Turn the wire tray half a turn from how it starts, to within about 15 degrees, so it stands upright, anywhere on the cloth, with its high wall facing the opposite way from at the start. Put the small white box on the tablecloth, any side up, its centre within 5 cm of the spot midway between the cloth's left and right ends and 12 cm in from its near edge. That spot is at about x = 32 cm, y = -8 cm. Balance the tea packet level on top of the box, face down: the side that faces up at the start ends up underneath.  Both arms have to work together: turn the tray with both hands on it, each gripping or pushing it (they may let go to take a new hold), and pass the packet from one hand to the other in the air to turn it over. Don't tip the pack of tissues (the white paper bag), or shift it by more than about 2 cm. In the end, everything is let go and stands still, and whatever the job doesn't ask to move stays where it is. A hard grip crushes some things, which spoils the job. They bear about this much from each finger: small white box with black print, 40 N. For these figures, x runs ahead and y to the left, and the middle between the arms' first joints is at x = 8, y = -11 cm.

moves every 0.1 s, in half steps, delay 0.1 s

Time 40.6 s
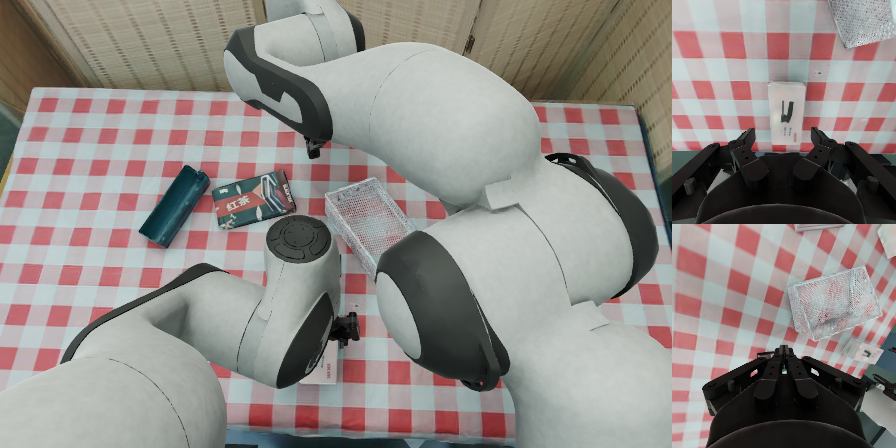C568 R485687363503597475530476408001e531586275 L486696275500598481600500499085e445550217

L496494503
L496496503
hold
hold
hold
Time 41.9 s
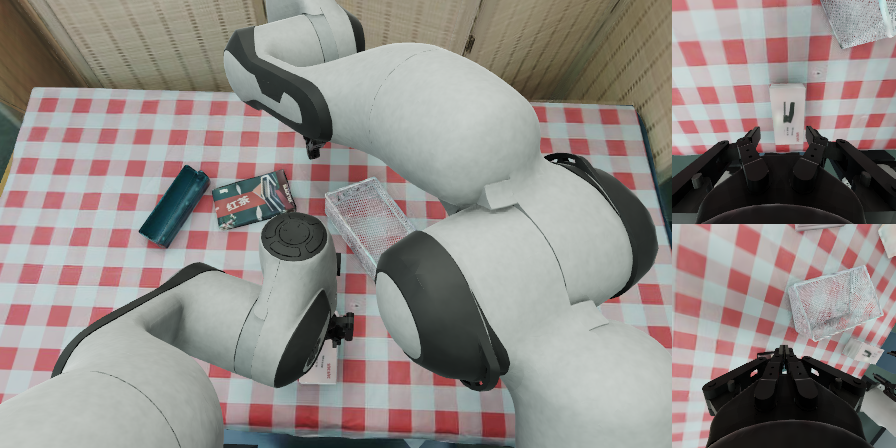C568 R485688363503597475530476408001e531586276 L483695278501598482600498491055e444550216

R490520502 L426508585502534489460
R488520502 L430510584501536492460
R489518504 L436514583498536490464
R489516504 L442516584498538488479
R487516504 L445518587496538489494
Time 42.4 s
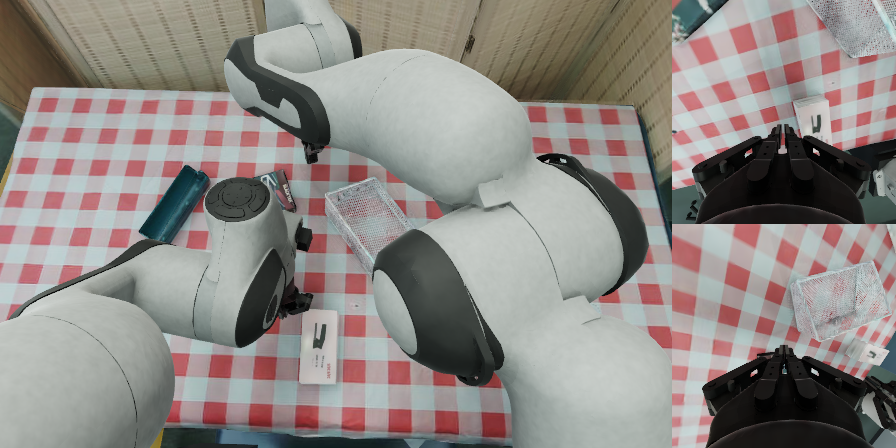C568 R484691362502597475531475408001e530588276 L470694290502599485595494471004e442550220

R487516506502502500499 L443520588496538489500
R485518507 L441520588496536489500
R485518507 L439520588496536487500
R485518505 L437520589496536487499
R485518505 L434520587496538489499
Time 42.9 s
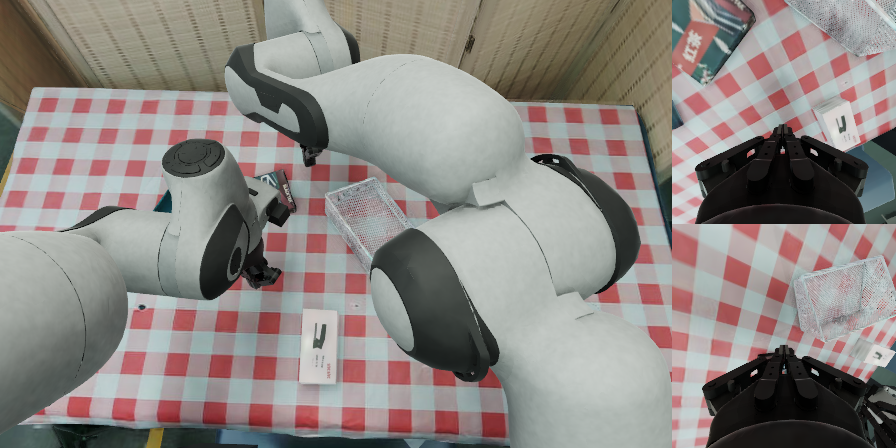C568 R483695363502597475531476408001e530589277 L459694303505599485585488449001e437550230

R483516505 L433520587496538489499
R483516507 L432522585496538489499
R483516507 L430522586494536489499
R483518507499504496499 L428522586494536491499
R483518507 L427524589496536491499
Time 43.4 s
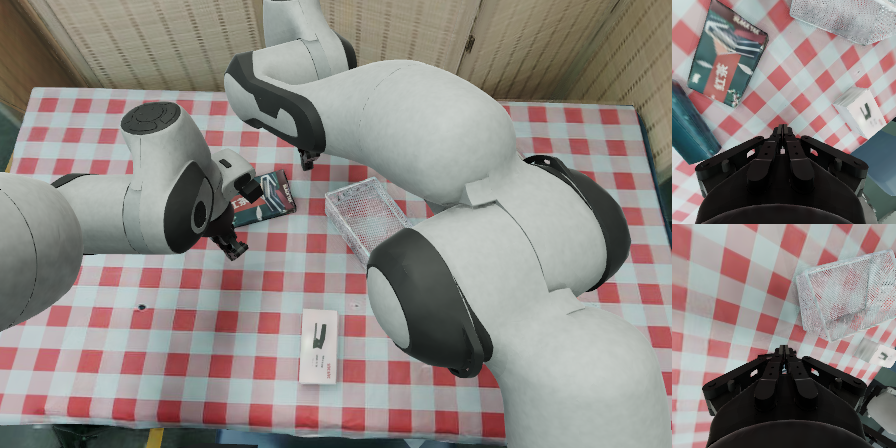C568 R481698362501597475531476408001e529591278 L448694316508598484570483431001e430553239

R481518509 L427524589496538491499
R483518507 L425526589496538491499
R483518507 L422526587496538491499
R485512507 L439526568495526493499
R487510506 L442530563495524495499
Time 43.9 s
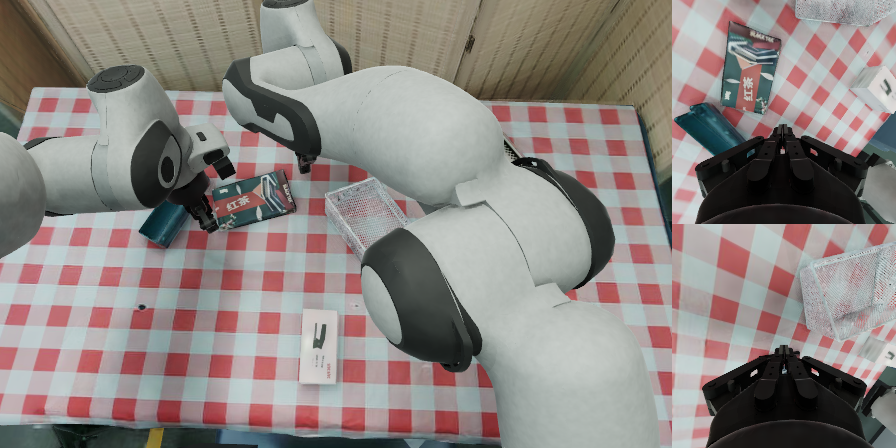C568 R479702363501597474530475408001e528594279 L436694330511598482550479416001e423557249

R487508508 L445534557495522497499
R487508508 L447534554497522496499
R487506508 L451532545498516498499
R487506506 L456538536498514498499
R489506506 L462544527496514499499
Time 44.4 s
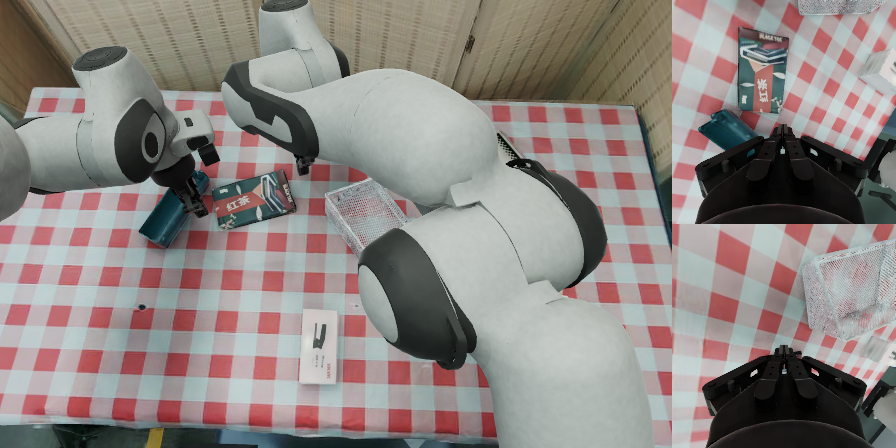C568 R479703363501597474530475408001e528595280 L432695336513597481540477411001e418560255

R489506506 L465546523496514501499
R489504508 L467546520496512501499
R489504508 L467544520496510501499
R489504508 L467542520498510500499
R489504508 L465542521498510500499
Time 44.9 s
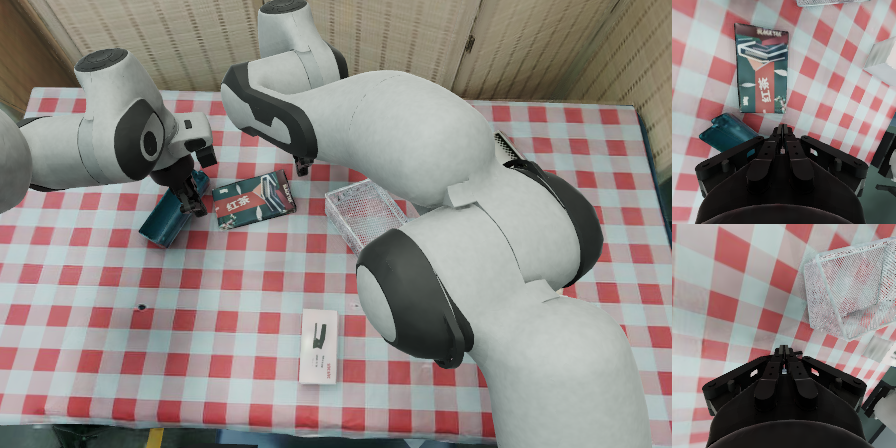C568 R478704363501597474530475408001e527596280 L430699338513597479532476409001e416563259

R489504506 L467540520498508500499
R491504508 L469534520498506502499
R491502508 L471530519
R491500508 L471526518
R491500508 L470524516
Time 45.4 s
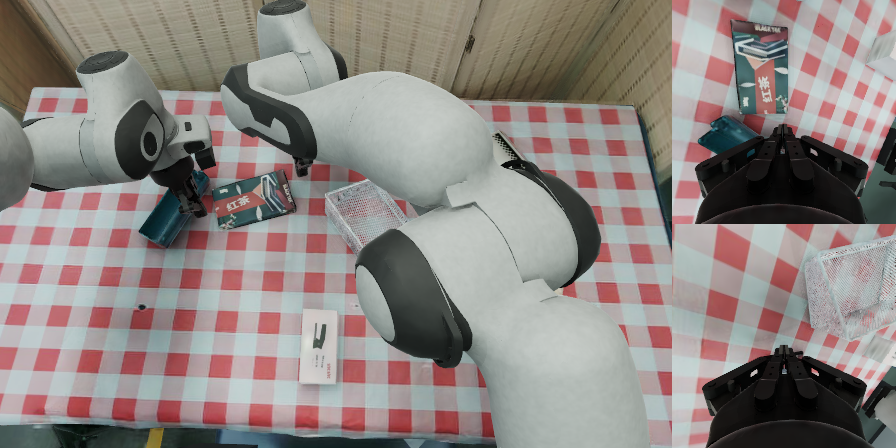C568 R478704363501597474530475408001e527597280 L430701338514597478529475408001e415565261

R493500505 L472524515
R497502505 L472524515
R502502502 L476524513
R506500501 L484520511
R508498499 L493512505
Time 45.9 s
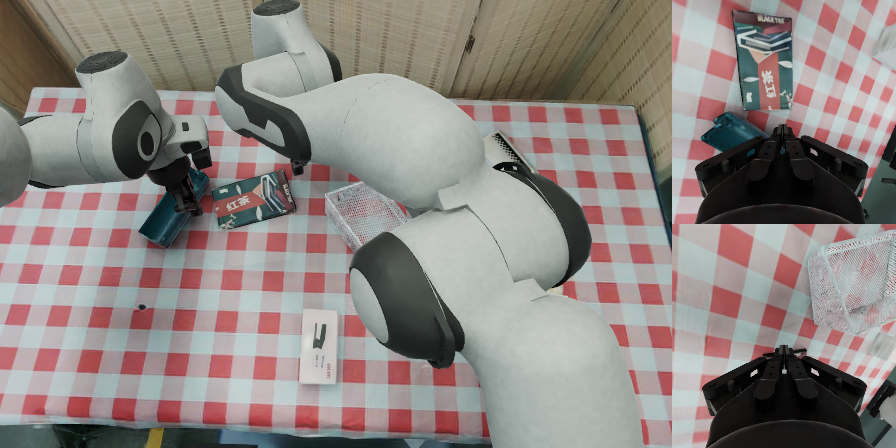C568 R476705364502597475529476407001e526598280 L426704340512597478528475407001e413566262

R508496499 L500502502
R506496497 L504494499
R504496497 L504490499
R502498498 L504490497
L503490495
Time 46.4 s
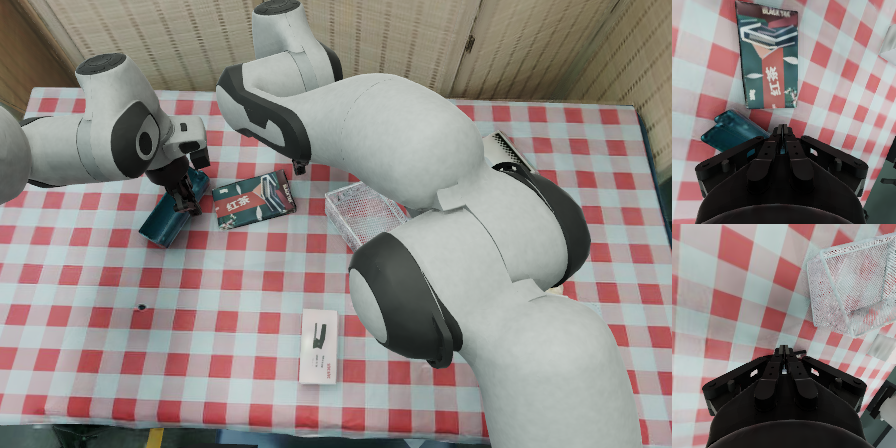C568 R477705364502597475529475407001e526598280 L426706341513597478529475408001e412568264

L503492495
L501492494
L501492494
L499494494
L501496492
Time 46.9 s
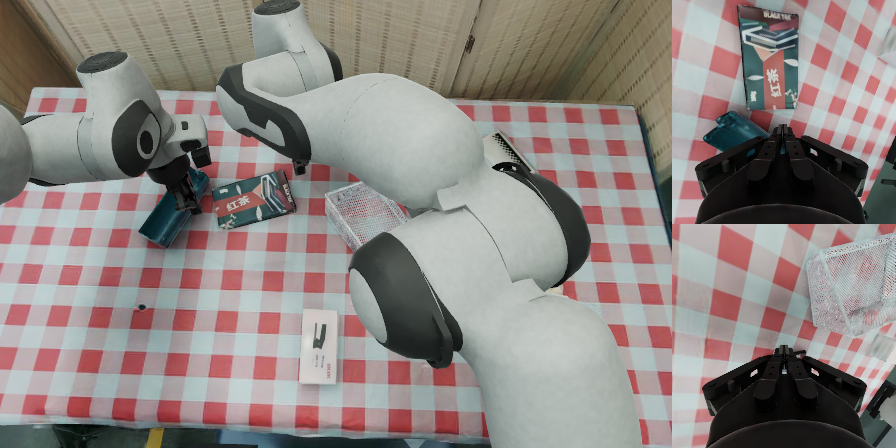C568 R477705364503597475529475408001e526598280 L426705341512597478529475408001e412568264

L501498492
L501502492
L501502494
hold
hold
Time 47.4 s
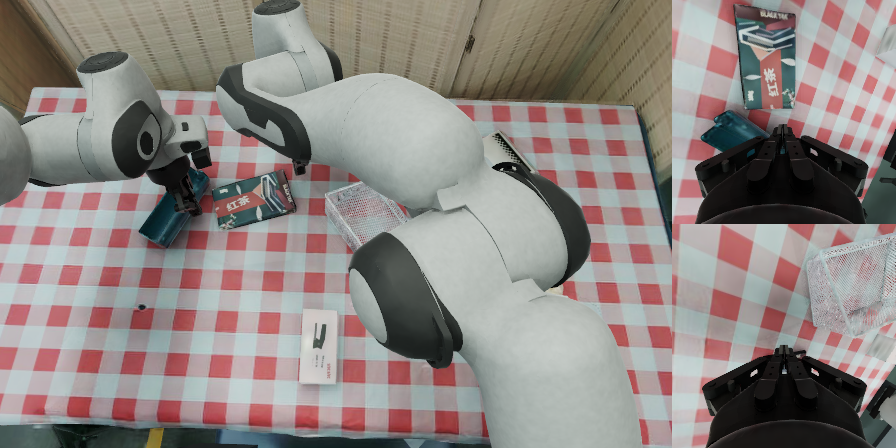C568 R477705364503597475529475408001e526598280 L427704340512597477529475408001e412567263

hold
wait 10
R498518500 L503522504
R494540501 L507542505
R490550500 L511552506
R486556499 L518558507
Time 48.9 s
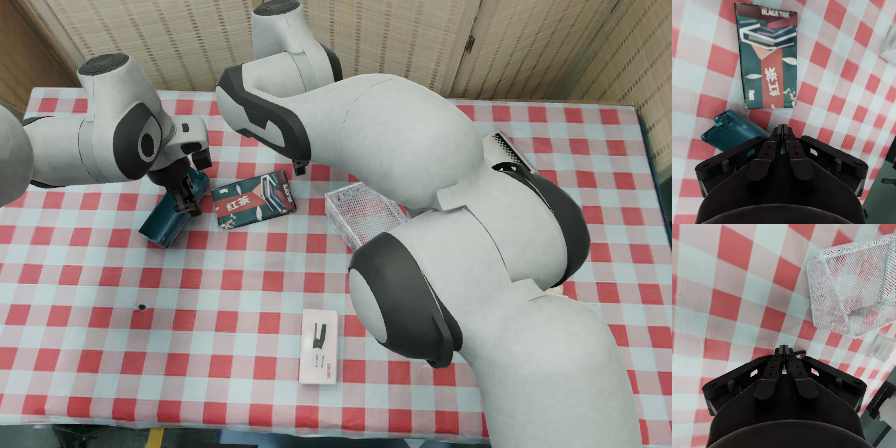C568 R477706363503597474529474408001e526599281 L427706340511597479529476407001e413568264

R480552502 L518552509
R477544506 L516546511
R477534510 L513536514
R478530512 L511530514
R480528514506502501499 L507528517
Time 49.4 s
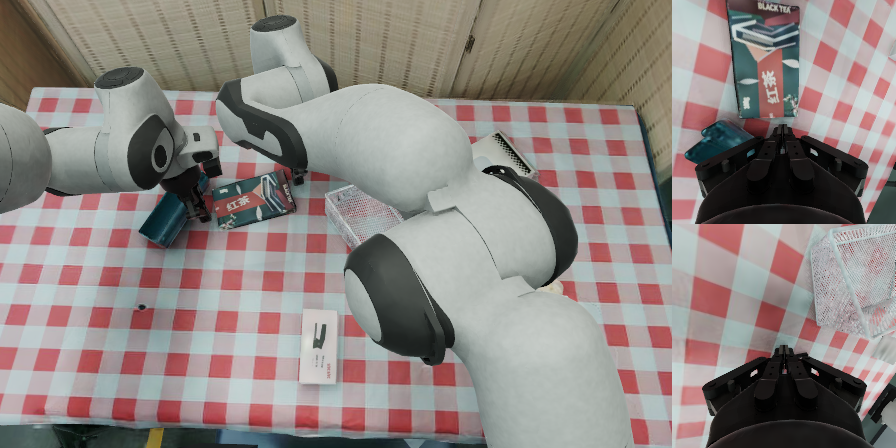C568 R475711361503596473530473408001e525601281 L430711340512597478529476408001e413570267

R482528515506502501499 L505528517
R482528515506502501499 L505528517
R484530515 L505530517
R482528513 L507528517
R480526512 L508528519
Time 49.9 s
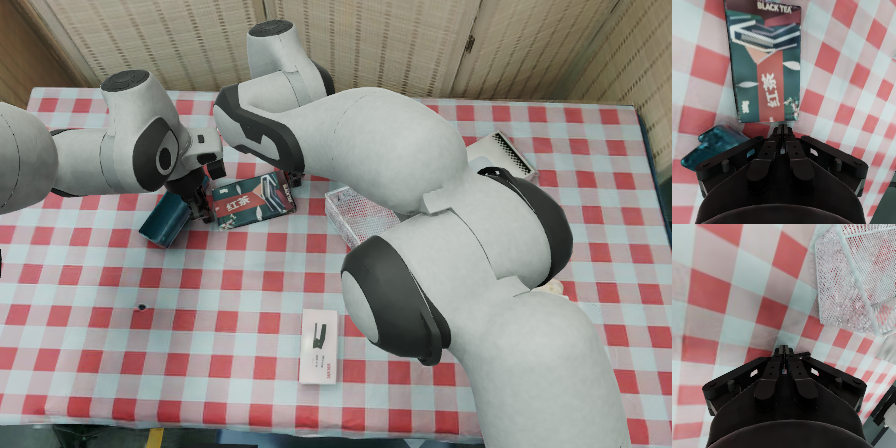C568 R474713361503596473531474409001e524602281 L431713340512597478529476408001e413571268

R480524512 L510524521
R478520512 L510522521
R480514512504504501499 L508516521
R480510512504506501499 L508510519
R480504512504506501499 L508502519
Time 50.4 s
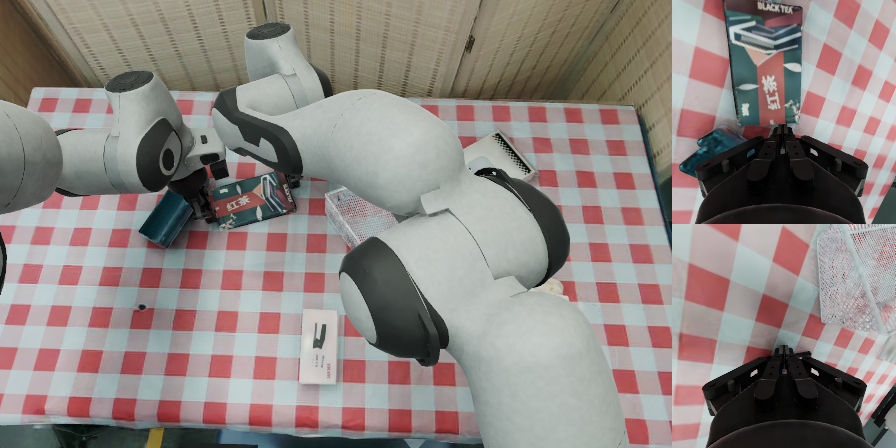C568 R473713361504596474531474409001e524602281 L431714340511597478529476408001e413571269

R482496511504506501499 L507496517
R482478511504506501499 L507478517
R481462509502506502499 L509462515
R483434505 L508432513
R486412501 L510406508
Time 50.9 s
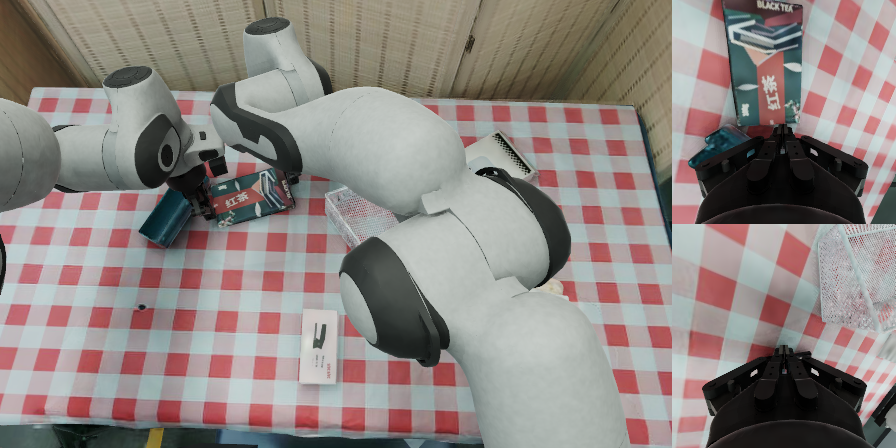C568 R473711362503597475531475408001e524601281 L431712342511597479529476407001e414570268

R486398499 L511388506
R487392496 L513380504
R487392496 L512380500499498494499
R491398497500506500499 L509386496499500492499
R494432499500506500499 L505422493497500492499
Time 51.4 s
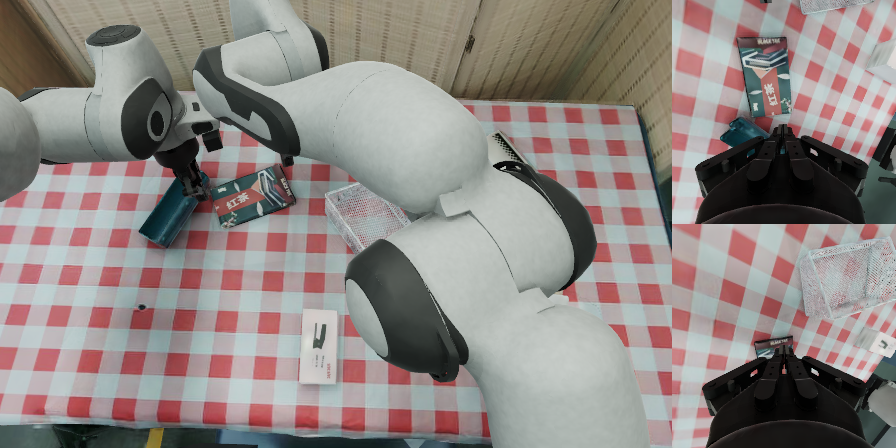C568 R472691362504597476532476408001e525593278 L432693344509597479531478407001e418563260

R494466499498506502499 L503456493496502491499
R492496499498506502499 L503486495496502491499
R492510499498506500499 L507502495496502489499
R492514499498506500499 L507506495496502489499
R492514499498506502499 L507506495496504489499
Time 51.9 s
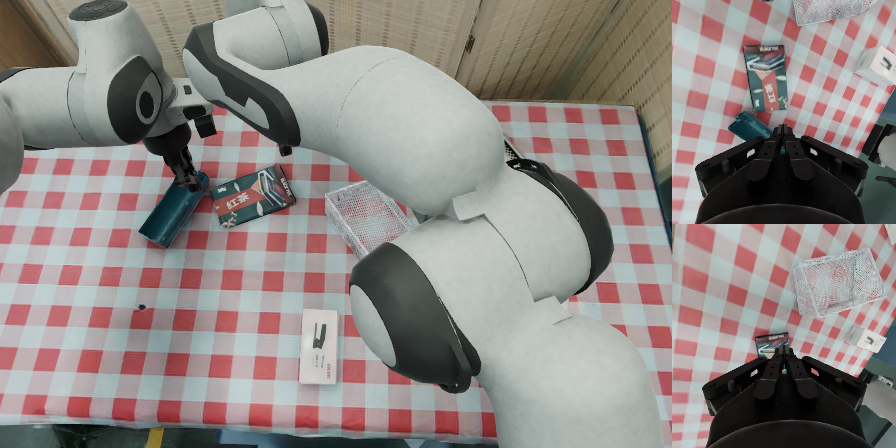C568 R472683362504597476532476408001e526590276 L432684343509598480531478408001e420560254

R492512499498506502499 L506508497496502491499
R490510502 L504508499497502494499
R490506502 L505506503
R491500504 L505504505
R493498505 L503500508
